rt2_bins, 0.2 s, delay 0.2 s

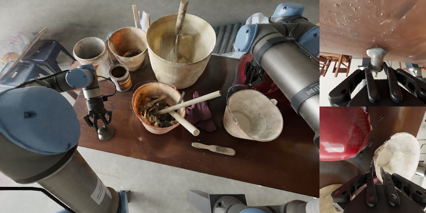R 545 -421 203, -28 -2 -96, -96 -3 28, 27. L 368 289 58, -77 -15 -63, 20 -98 -1, 41. Camera 151 1 790, 43 -1 -90, 0 -100 0

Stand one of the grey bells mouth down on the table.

0 128 128 128 128 128 128 175 127 128 128 128 128 128 62
